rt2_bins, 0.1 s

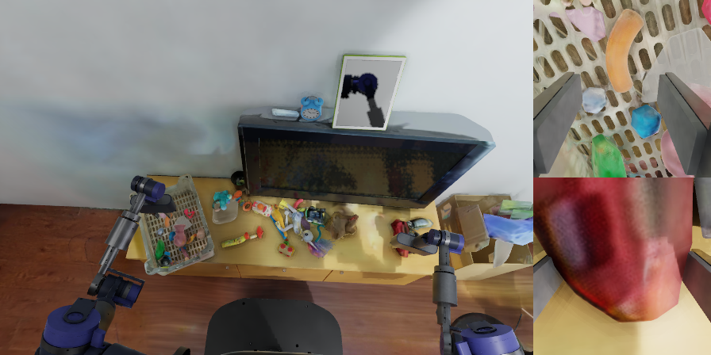R 466 -563 18, 13 -3 -99, -29 -96 -1, 67. L 544 505 116, -1 -1 -100, 5 -100 1, 43. Camera 56 34 1436, 47 2 -88, 4 -100 0

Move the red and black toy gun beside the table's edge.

0 128 128 128 128 128 128 84 129 129 105 129 127 132 138
